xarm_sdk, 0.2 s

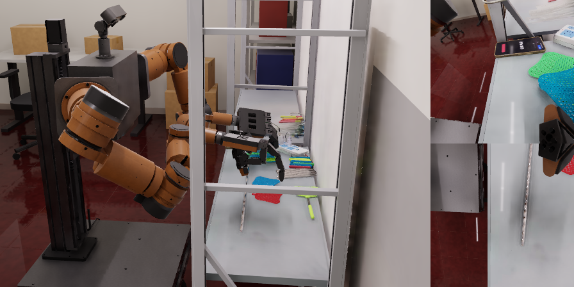R 487 -157 144, 0 0 -100, -76 65 0, 112, tips -95 -59 161, -150 -177 144, -125 -198 142, -37 -90 43, -19 -109 35. L 489 320 71, -14 42 -89, 73 66 20, 83, tips -91 65 156, -133 160 148, -101 171 151, -37 90 42, -19 109 34. Camera 508 -1777 851, -9 93 -34, 100 10 0
right.set_servo_cartesian([486.9, -157.3, 143.7, 179.9, 0.1, -130.3])
right.set_gripper_position(635)
right.move_thumb(-94.6, -58.5, 160.6)
right.move_index(-150.1, -177.4, 144.5)
right.move_middle(-125.3, -198.3, 142.3)
right.move_ring(-36.8, -89.9, 43.0)
right.move_little(-19.0, -109.2, 34.7)
left.set_servo_cartesian([488.7, 320.4, 70.6, 167.5, -23.6, 137.2])
left.set_gripper_position(467)
left.move_thumb(-91.1, 64.5, 156.2)
left.move_index(-133.5, 160.0, 147.6)
left.move_middle(-100.7, 171.5, 151.0)
left.move_ring(-36.8, 90.3, 42.5)
left.move_little(-18.6, 109.2, 34.1)

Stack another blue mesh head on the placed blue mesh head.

right.set_servo_cartesian([486.8, -157.2, 143.6, 179.9, 0.1, -130.4])
right.set_gripper_position(631)
right.move_index(-150.8, -178.1, 144.1)
right.move_middle(-125.6, -198.6, 142.1)
right.move_ring(-37.1, -90.3, 42.8)
right.move_little(-19.0, -109.3, 35.0)
left.set_servo_cartesian([492.5, 278.5, 70.8, 166.4, -25.4, 129.2])
left.set_gripper_position(460)
left.move_thumb(-90.9, 64.5, 156.2)
left.move_index(-133.5, 159.8, 147.1)
left.move_ring(-36.6, 90.3, 43.1)
left.move_little(-18.3, 109.1, 34.9)
